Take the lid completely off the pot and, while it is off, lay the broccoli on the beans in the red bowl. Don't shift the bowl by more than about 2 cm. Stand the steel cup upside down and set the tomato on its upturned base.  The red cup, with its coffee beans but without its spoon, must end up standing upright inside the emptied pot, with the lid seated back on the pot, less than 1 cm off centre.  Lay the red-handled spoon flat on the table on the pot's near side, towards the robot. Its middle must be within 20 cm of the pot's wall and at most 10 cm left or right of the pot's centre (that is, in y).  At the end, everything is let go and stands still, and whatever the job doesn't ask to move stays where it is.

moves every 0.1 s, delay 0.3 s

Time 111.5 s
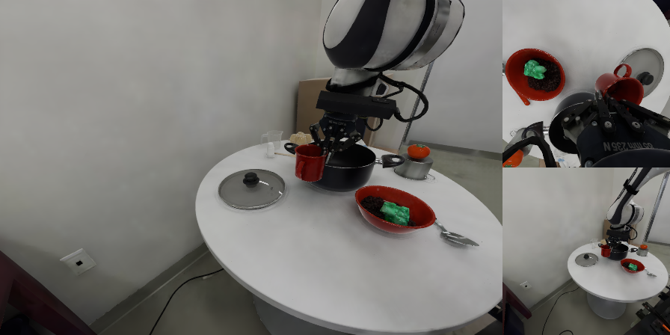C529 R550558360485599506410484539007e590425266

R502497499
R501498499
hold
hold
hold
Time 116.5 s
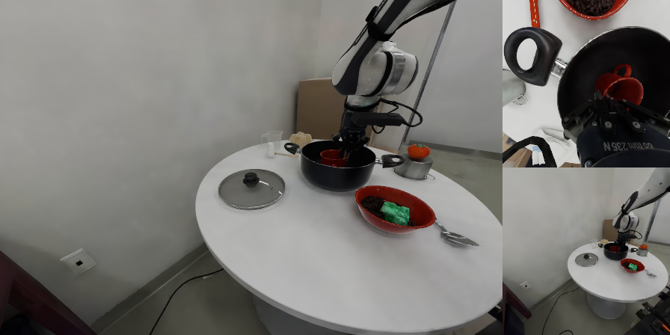C529 R582576394488599498401488501007e592448294

R497511509501499503531
R498509506501499502522
R499506504500500501513
R500503502
hold
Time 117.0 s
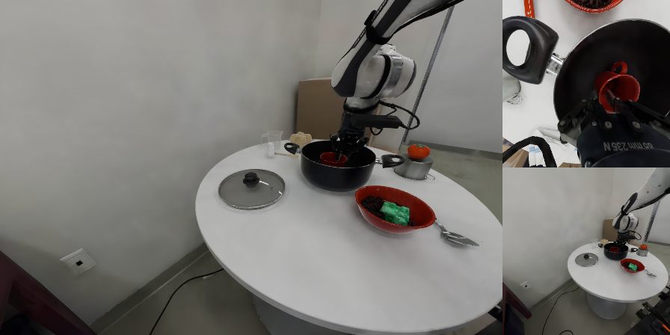C529 R581578396485599499401485500036e592450296

hold
R500498498
R500499497
R500499497
R500499497
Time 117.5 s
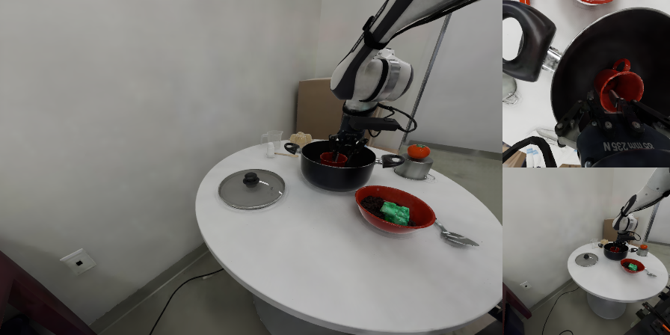C529 R581579397485599499401485500040e593451297

R500499497
R500499497
R500499497
R500499497
R500499497
R500499497
R500499497
R500499498
R500498498
R500498498
R500498498
R500498499
R500498499
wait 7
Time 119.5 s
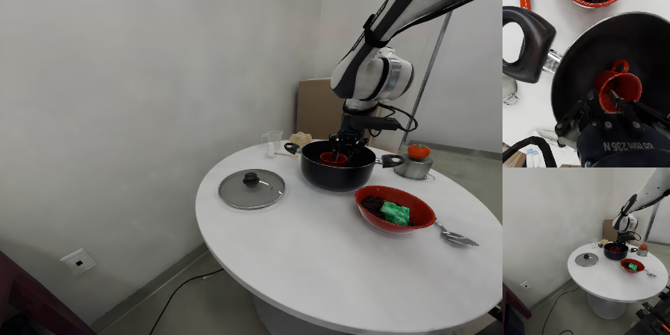C529 R581579396485599499401485501040e593450296

R502490500
R504480500
R505461500501498500500
R507445500501497499500
R493440496501494498500
R479441493500492497500
R466455490500492496507
R460469490500493496507
R460480491501494496505
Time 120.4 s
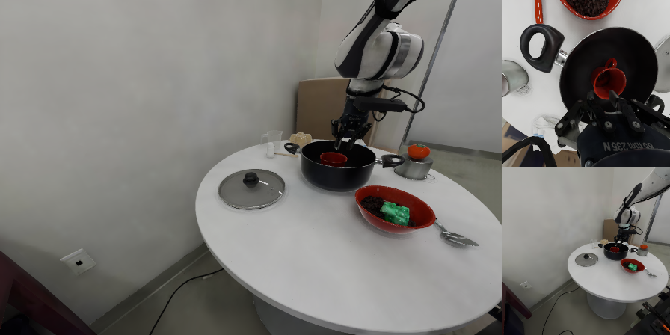C529 R579561397484599499401484497040e593444291

R473490495501495496500
R474492496501495496500
R472492496500495496500
R465490496500495496500
R470490499501496497500
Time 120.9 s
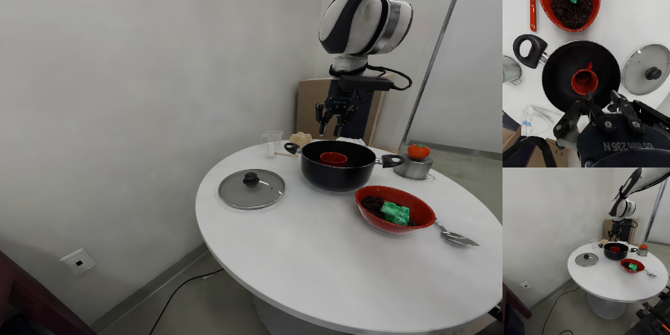C529 R564551393487599498401487489047e589439285

R467491501501495497508
R464493501501495497508
R461494501501494497506
R455497501501494497500
R453501502501494497500
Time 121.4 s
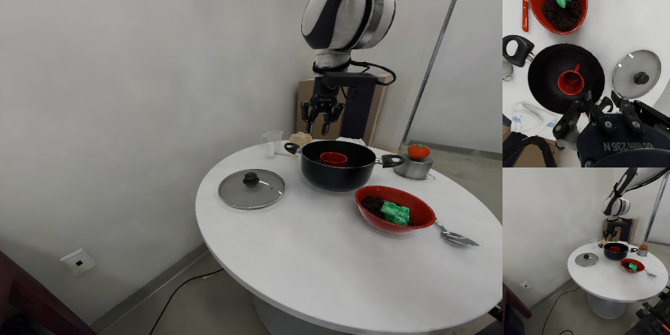C529 R551548390490599498402489484055e585438283

R452504504501494496500
R466507508501495497500
R466512509501495497509
R464515509501495497509
R459517508501494496506
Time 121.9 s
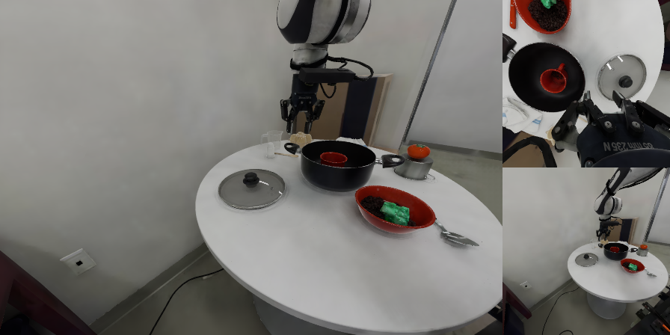C529 R534546386492600497403491477055e580440282

R454521507502494496500
R452525507502494496500
R453528508502494497500
R467523510501495497500
R469525511501495497508
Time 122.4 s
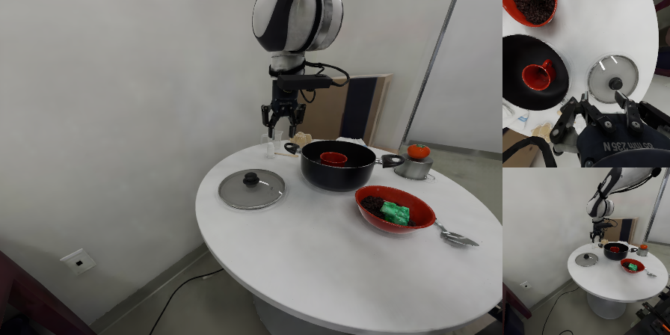C529 R520550384494600497405494471064e574444283

R470527511501495497508
R468528510502495498506
R469528509502496498500
R477522510502497498500
R480519512502497498500
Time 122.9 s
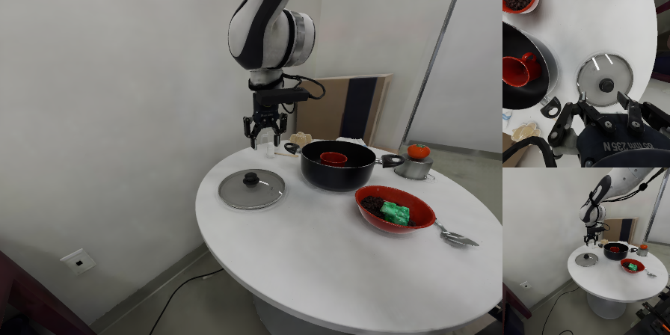C529 R508557382497600497406496465073e568452285

R483516512501498499500
R484516511501498499500
R485515510
R486515509501498499500
R487514508
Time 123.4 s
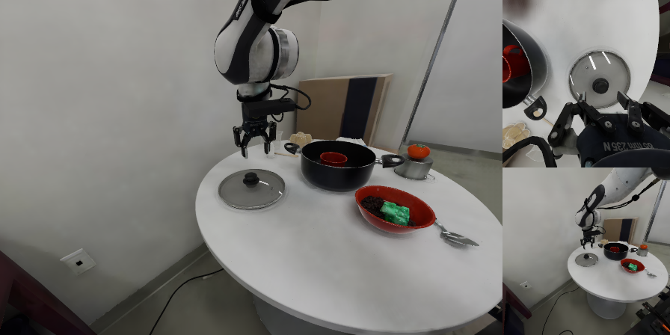C529 R502562382498600498408497462073e564457287

R488514508
R488514508501498499500
R490513508
R492511509
R494509509
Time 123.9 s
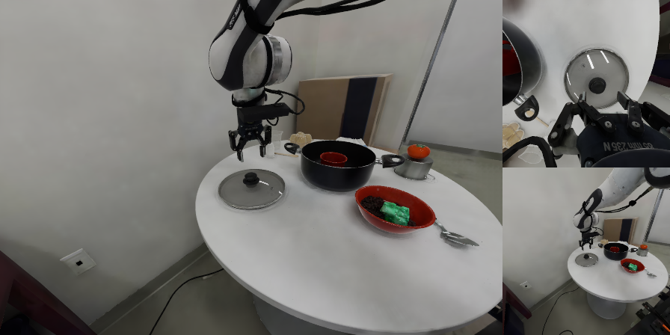C529 R498565382498600498408497461073e562460288

R495508509
R496507508
R497507508
R497507508
R497504507
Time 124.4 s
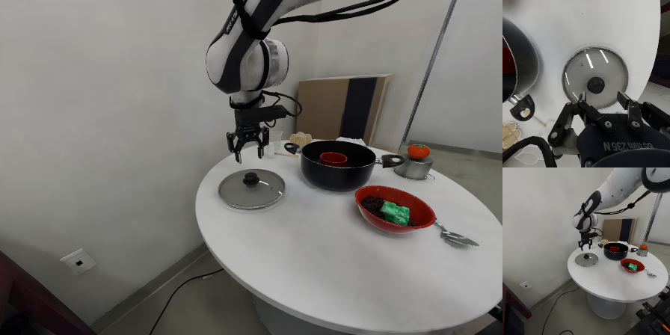C529 R497566382499600498408498460073e561463288

R498501505
R499498503
R500497501
R500497499
R500499498
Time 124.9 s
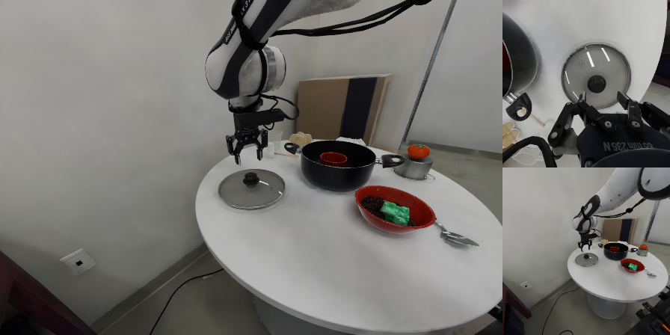C529 R496568384499600499409499459073e561466289

R500500498
R501500498
R501500498
R501500498
R501500498
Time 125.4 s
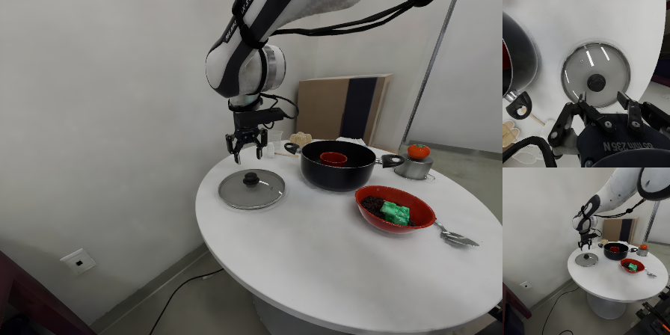C529 R496568384499600498409498460073e561466290

R501500498
R501500498
R501500498
R501500498
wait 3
R500498499
R500498500
R501506499
R501515499
R501524500
R500529501
R498530503
R497525505
R496522506
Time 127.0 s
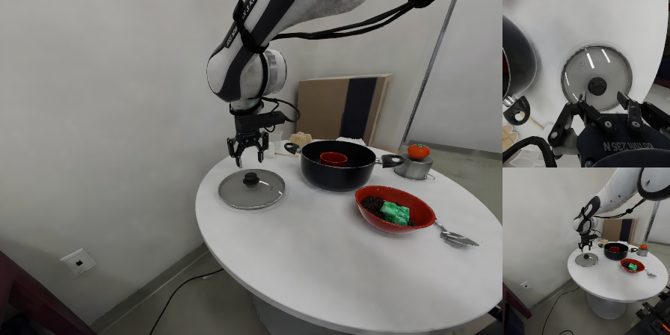C529 R497572382500600497409499460073e561466290

R496519507
R496517507
R495516507
R495516507
R495516507
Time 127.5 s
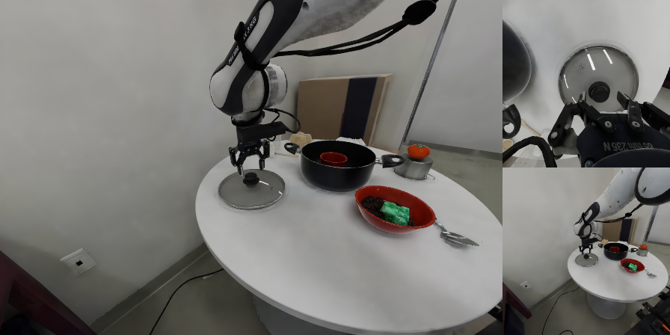C529 R498578382500600497409499460073e560469290

R495517508
R495514508
R495512508
R494509508
R494507509
